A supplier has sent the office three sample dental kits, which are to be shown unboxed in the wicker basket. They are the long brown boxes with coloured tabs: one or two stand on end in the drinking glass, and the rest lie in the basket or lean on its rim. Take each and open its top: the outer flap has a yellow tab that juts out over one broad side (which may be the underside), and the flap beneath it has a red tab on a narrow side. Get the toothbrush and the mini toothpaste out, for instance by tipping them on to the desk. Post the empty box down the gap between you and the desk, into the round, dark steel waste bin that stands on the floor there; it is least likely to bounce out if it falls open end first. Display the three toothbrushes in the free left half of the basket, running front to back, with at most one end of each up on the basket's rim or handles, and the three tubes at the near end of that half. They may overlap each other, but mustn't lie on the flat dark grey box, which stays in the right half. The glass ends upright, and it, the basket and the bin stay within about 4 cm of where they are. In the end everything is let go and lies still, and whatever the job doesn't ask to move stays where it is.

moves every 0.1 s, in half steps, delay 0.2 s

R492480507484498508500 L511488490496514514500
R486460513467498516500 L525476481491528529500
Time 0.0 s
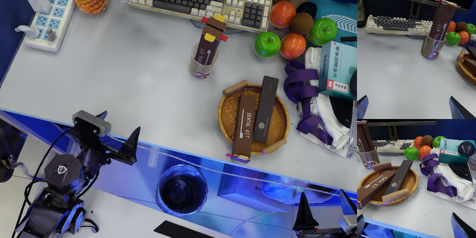C572 R592654260493517598600504506088 L479659301549522584587479455088

R473430539445500525484 L548450468487554547460
R465426559425502533484 L563440461483572561460
R458452587414504528481 L573438462484586557460
R454486599412506522488 L575444467484592550460
R447526597417508512494 L559460475487576534460
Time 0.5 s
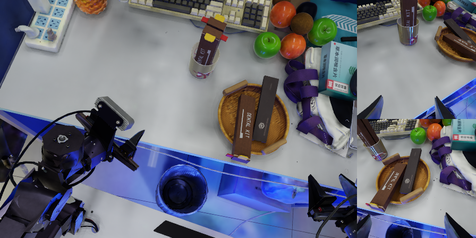C572 R586640270485553584598522503071 L488648296564548560569497428049

R441544592425508503500 L543470479491558522474
R438568579431508496500 L519486483493530511494
R439580568436508493500 L507494489497514503500
R441592548443508488500 L502500493
R442598535449506486500 L502496495
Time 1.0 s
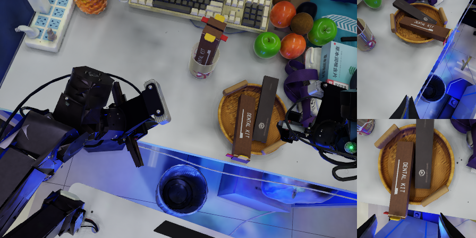C572 R572648295484591538596524484062 L499640293570567524531501405000

R457576517459506487500 L502496495
R471554508471504489500 L502496495
R489520500485504493500 L501496497
R500504494492502496500
R504496492
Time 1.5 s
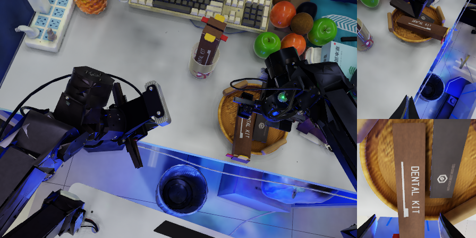C572 R560666304492599507597510476062 L499640292570568522530500405000

R504496494
R504498494
R504498494
R503498497
hold
